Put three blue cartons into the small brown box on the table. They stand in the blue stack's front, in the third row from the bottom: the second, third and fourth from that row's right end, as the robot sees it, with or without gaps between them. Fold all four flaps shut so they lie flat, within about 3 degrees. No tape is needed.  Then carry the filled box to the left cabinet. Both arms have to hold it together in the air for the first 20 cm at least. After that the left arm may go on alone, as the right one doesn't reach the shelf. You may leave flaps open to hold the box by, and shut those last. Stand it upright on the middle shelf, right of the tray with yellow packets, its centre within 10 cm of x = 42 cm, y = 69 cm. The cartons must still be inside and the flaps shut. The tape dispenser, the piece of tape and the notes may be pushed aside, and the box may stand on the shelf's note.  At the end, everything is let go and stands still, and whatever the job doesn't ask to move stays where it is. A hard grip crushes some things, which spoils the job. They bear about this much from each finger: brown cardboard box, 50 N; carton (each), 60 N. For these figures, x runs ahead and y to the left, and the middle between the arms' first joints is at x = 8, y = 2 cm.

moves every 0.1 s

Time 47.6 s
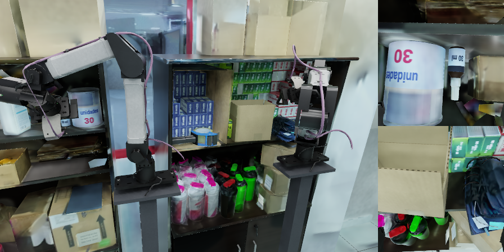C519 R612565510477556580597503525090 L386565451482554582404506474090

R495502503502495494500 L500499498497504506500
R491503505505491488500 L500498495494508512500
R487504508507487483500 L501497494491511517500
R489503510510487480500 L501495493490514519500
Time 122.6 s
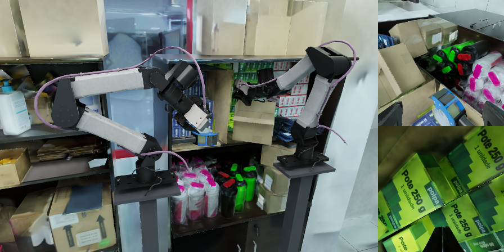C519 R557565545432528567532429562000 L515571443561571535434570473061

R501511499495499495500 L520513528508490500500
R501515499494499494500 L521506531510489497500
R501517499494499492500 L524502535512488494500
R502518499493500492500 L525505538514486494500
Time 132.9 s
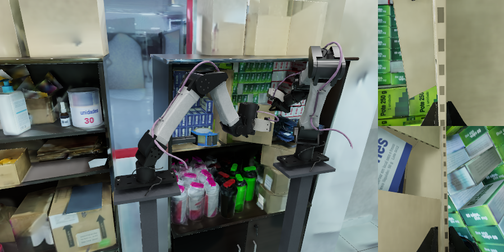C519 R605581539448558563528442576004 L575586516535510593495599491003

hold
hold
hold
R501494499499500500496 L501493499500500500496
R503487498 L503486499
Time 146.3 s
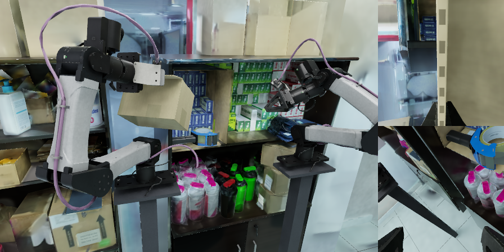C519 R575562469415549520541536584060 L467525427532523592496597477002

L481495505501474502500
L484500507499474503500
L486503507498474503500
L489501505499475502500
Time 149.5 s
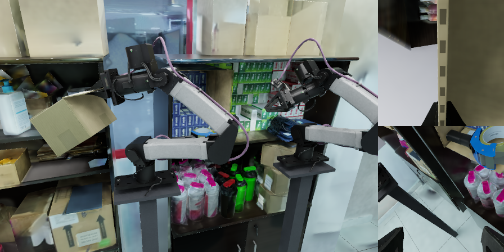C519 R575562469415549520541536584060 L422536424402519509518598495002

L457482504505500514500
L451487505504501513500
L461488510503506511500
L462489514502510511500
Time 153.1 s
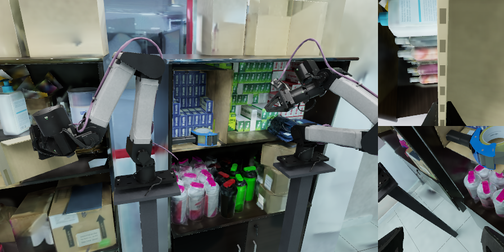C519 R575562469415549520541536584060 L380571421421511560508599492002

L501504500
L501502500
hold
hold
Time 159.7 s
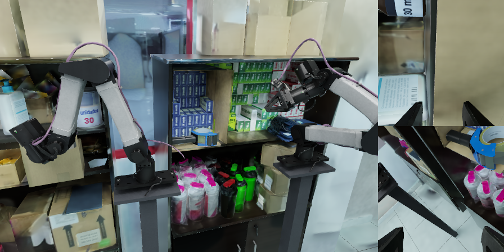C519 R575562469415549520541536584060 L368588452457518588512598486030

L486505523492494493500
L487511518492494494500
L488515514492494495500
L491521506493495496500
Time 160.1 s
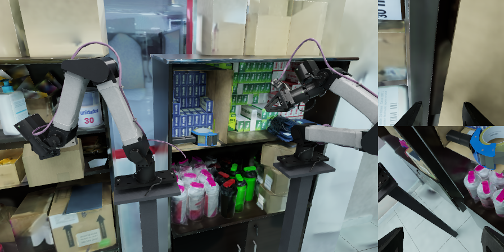C519 R575562469415549520541536584060 L365593460455528585521596479030

L494528501494496496500
L496522498496497497500
L497510498
L500509498498499499500
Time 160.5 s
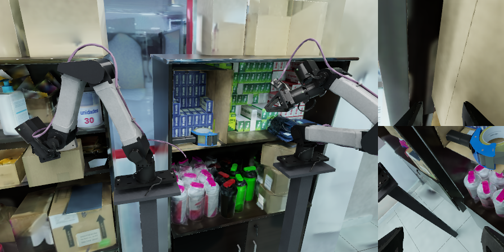C519 R575562469415549520541536584060 L364596461455531584522595477030

L500509497498499498500
L503500489501501504500
L506490481504504509500
L510486472507505513500
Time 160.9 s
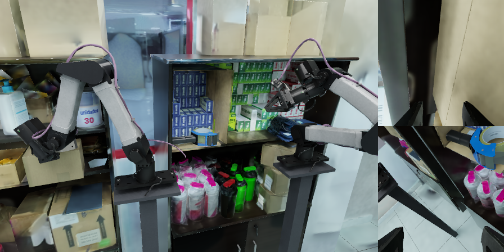C519 R575562469415549520541536584060 L364596458454529584519595477030

L512482467509506515500
L513480474509508515500
L513484484508509514500
L513489489507509511500
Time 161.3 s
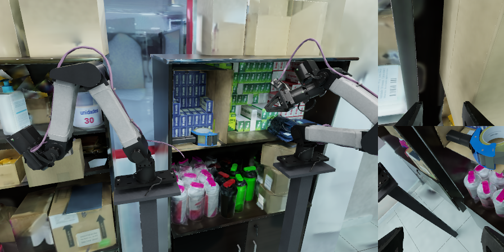C519 R575562469415549520541536584060 L365595449453519586512598484030

L513495490507507508500
L512496490506506506500
L511494492505505506500
L510493493505505505500
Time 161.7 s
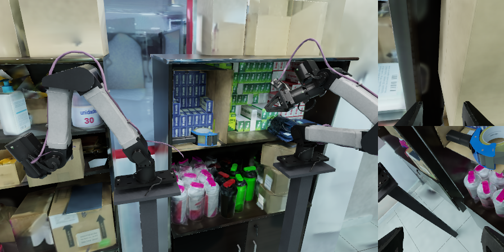C519 R575562469415549520541536584060 L366597446455514588509599488030

L510494493504504505500
L510496492504504504500
L510496492504504504500
L509494494503504504500
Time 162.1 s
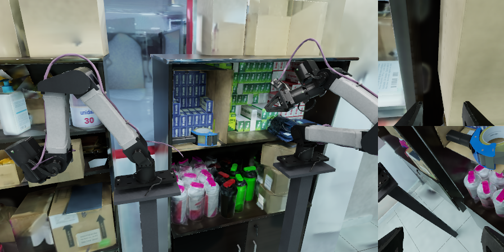C519 R575562469415549520541536584060 L367598444455512589509599491030

L508493497502503503500
L508491498502503504500
L507491499502503503500
L507492499502503503500
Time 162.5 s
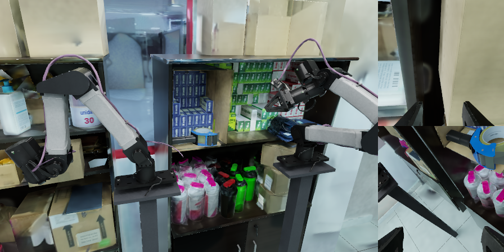C519 R575562469415549520541536584060 L367598444456511589508599492030

L507493498501503503500
L506494498501502503500
L504495499
L502495500
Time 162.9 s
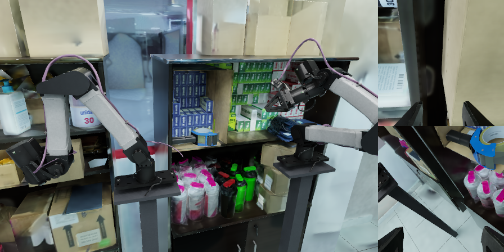C519 R575562469415549520541536584060 L369597443457509590506600493030

L500496500
L499498500
hold
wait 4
L500514501
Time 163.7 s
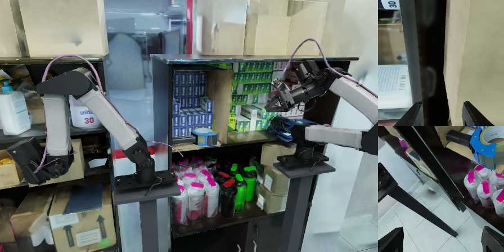C519 R575562469415549520541536584060 L369596443458508590505600493030

L500529502499501500500
L501542503
L500550506
L499547508
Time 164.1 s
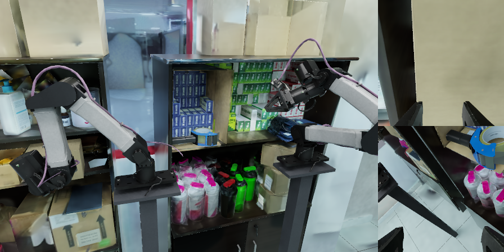C519 R575562469415549520541536584060 L370609444458509590509599494030

L497540508498501503500
L493531516496501503500
L489523524495501502500
L487516527495500502500
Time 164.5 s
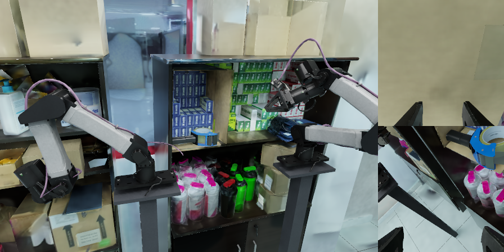C519 R575562469415549520541536584060 L368616448460511591507599491030

L488515525495499500500
L489513521496498499500
L490513521496498497500
L493512517497498497500
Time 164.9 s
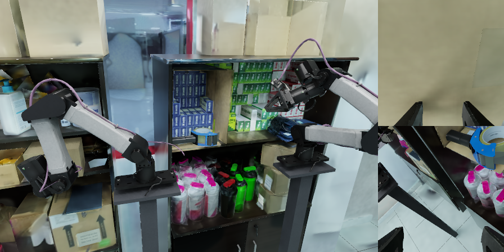C519 R575562469415549520541536584060 L366617455460513591505599488030

L496512511498498496500
L505500489501498497500
L512489472503499498500
L516470468504500499500
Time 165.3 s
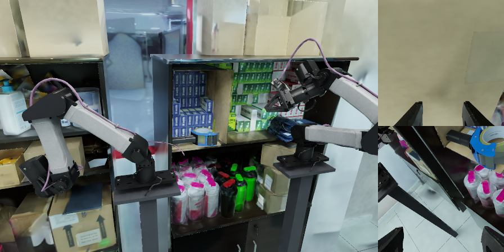C519 R575562469415549520541536584060 L367617451458514590508599489030

L513452468504501502500
L510440480503503504500
L511440487503504502500
L511465495503504498500
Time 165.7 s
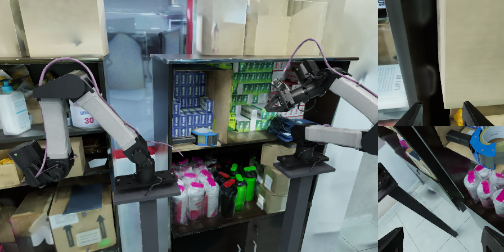C519 R575562469415549520541536584060 L368597443457508590501600491030

L509488498503503495500
L507506502502503494500
L506509502502502494500
L505508502501501496500
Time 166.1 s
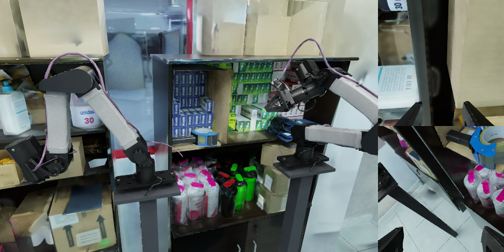C519 R575562469415549520541536584060 L369594443458508590503600493030

L504506502501501497500
L503506501
L502504501
L501504501
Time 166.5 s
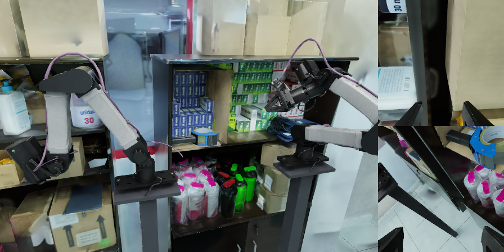C519 R575562469415549520541536584060 L370595443459508591504600493030

L500503500
L500503500
hold
hold
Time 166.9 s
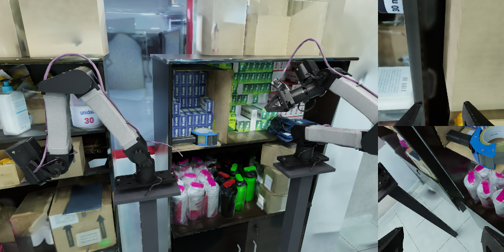C519 R575562469415549520541536584060 L370596443459508591505600493030

hold
hold
hold
hold
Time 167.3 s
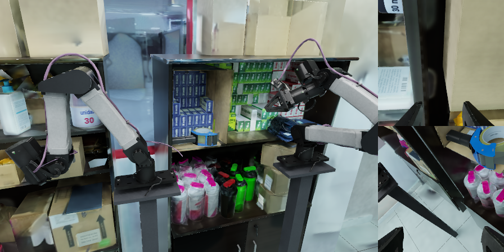C519 R575562469415549520541536584060 L370596443459508591506600493030

hold
hold
hold
hold
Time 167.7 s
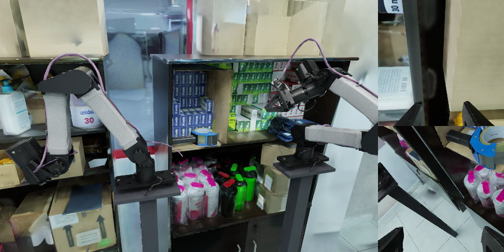C519 R575562469415549520541536584060 L370596443459508591506600493030

hold
hold
hold
hold
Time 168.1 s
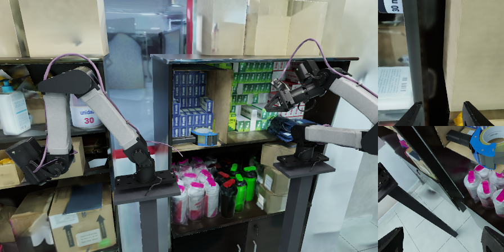C519 R575562469415549520541536584060 L370596443459508591506600493030

done
